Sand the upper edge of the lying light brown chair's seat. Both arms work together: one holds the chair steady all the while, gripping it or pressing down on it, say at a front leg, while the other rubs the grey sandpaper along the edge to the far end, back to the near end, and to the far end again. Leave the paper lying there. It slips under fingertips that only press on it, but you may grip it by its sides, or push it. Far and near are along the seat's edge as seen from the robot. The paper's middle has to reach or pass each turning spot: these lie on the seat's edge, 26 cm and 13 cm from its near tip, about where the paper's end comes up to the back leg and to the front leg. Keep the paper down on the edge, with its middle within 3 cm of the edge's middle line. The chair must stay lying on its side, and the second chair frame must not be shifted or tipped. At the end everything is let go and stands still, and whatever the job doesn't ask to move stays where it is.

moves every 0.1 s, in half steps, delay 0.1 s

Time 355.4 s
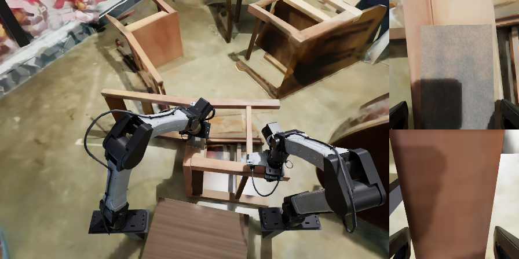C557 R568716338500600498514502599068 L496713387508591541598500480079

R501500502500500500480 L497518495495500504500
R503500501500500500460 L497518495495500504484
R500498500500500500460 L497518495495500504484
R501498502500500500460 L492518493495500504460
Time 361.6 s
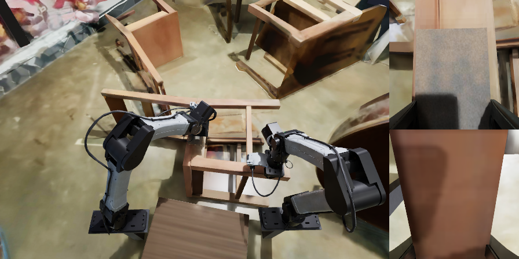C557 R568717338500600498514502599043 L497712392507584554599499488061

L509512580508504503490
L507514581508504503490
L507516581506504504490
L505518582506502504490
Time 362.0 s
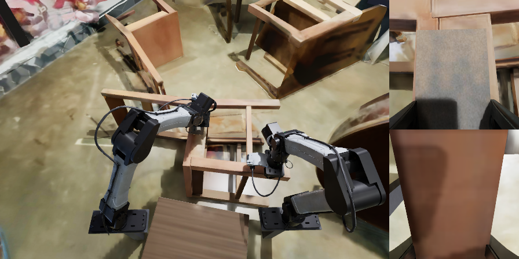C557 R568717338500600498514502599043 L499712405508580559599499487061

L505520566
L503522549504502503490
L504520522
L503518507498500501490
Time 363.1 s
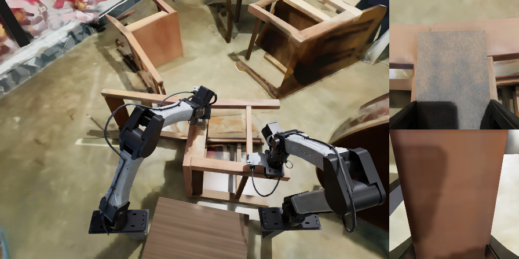C557 R568717338500600498514502599043 L500712416508578563599500487061

L497518499
L499516498
L499516498
L497516499
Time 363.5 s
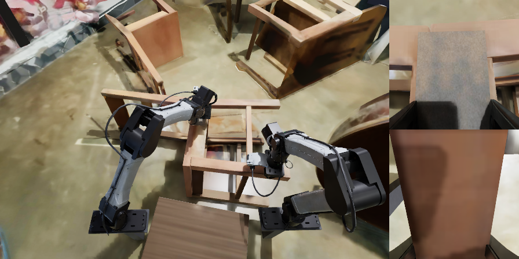C557 R568717338500600498514502599043 L501712416508578563599500487061

L496516497
L496516497
L496516497
L496516497
L496516497
L496516497
R499500503503500501540 L499512498498500501539
R499500503503500501540 L500510500498500501539
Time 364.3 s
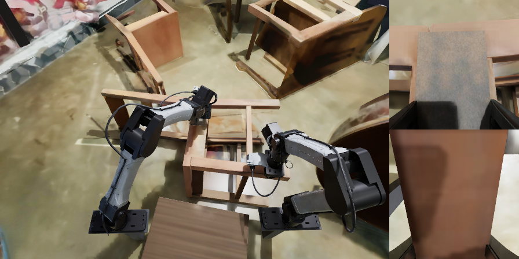C557 R568717338500600498514502599047 L501713416508578562599500487065

R500498500500500500540 L504498505502500499529
R502500495500504500518 L511482508505502496500
R501488493500506500512 L520450519511502490500
R502478490498506501500 L527426529516502486500
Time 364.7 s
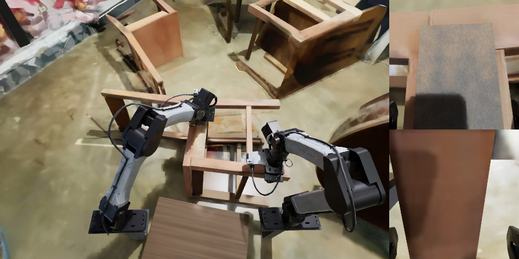C557 R568716339500600499511501599095 L500717416506579561599501488098

R502458495500506500500 L532404536517502485500
R501444497503506501500 L533394537517502485500
R500434500505506502500 L524398522509502491500
R500430500505506502500 L512410507501502497500
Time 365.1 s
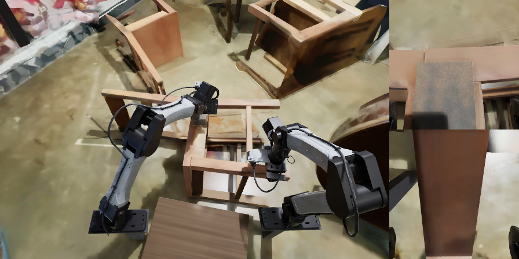C557 R568709338501600496510504599097 L504707421510574566599497488098

R499434498505508502500 L504420498498502501500
R499440498505508502500 L504418498499502498500
R500454496504508500500 L503430496499502498500
R500466496504508500500 L504436498
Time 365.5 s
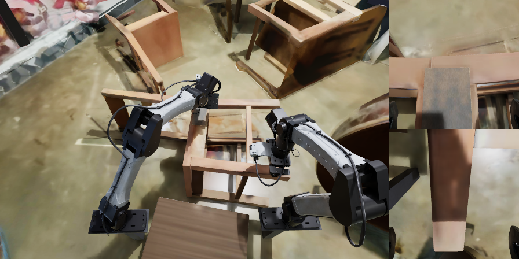C557 R568698339501600497510503599097 L504700421508577563599500488098

R502482495503508501500 L504448500
R503490492503508501500 L504458498
R502496490503508501500 L504462498
R502498490503508501500 L504462498
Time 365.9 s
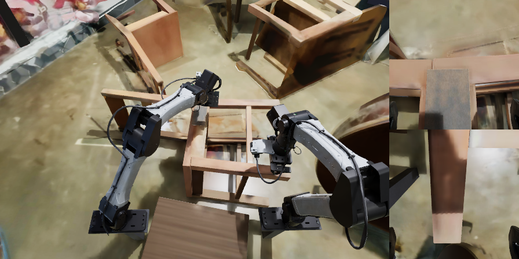C557 R568694340500600498510502599097 L504697421508577563599500488098

R502498490500508500500 L504462498
R502500490500508500500 L504462498
R502500490500508500500 L504462498
R503500492500508500500 L504462500
R503500492500508500500 L504462500505502496500
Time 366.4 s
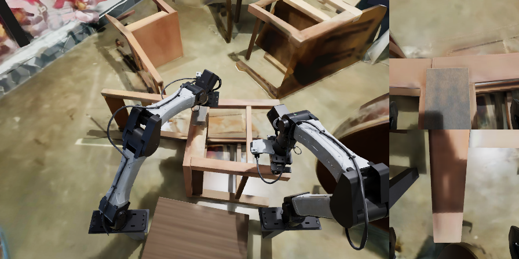C557 R568694340500600498510502599097 L504697421508578562599500488098

R503500492500508500500 L503464501505500497500
R502500490500508500500 L503468501
R502500490500508500500 L503468501
R500500491500508500500 L501470502
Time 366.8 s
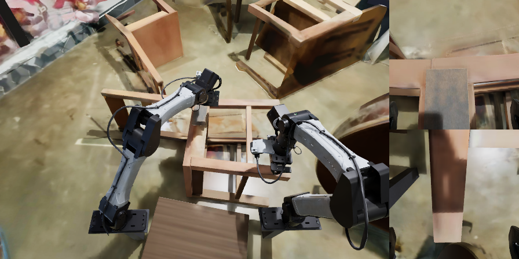C557 R568694339500600498510502599097 L504696421508578562599499487098

R501500493501508502500 L500474500
R501500493501508502500 L500474500
R501500493500506500500 L500474500
R501500493502506499500 L500474500
R501500493502506499500 L500474500
R503500492501508502500 L500474500
R503500492501508502500 L500474500
R501500493501506502500 L500476500
R501502493500506500500 L500476500
R501502493500506500500 L500480500
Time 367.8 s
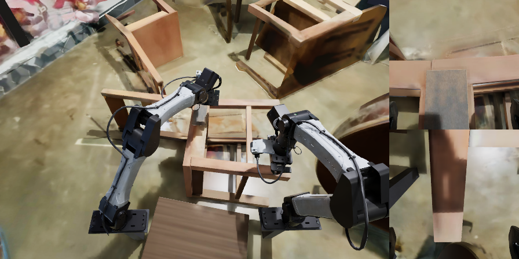C557 R568694339501600498510502599097 L504694421509577563599499487098

R501502493500506500500 L498486501
R501502493500506500500 L498490501
R501502493500506500500 L498492501
R501502493500506500500 L498492501
R501502493501506502500 L498490501
R501502493501508502500 L498492501
R500502491500506500500 L498490501
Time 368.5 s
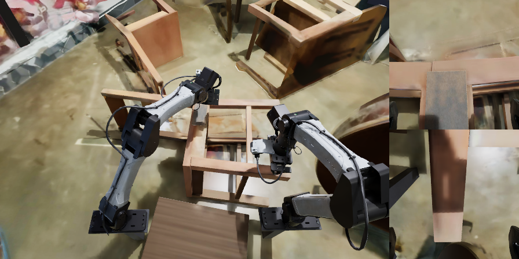C557 R568694339501600498510502599097 L504694421509577563599499487098

R500502491 L498492501
R503502492 L498492501
R503502492 L498492501
R501502493 L498492501
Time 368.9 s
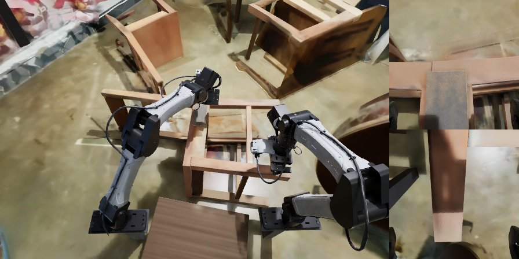C557 R568694339501600499511501599097 L504694421509577563599499487098

R501502493 L498492501
R501502493 L498492501
R501502493 L498492501
R501502493 L498496501
R503502492
R501502493
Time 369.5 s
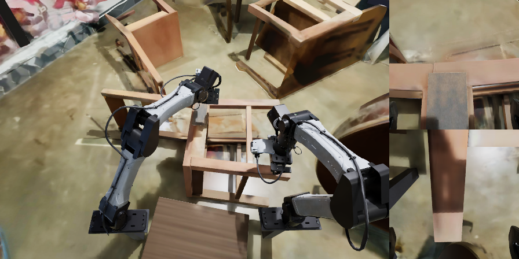C557 R568694339501600499511501599097 L504692421509576564599499488098

R501502493
R501504493
R501504493
R501504493
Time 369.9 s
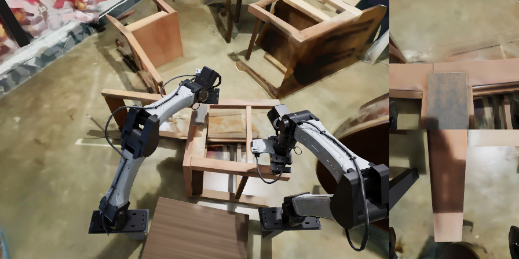C557 R568694339500600499512501599097 L504692421509576564599499488098

done
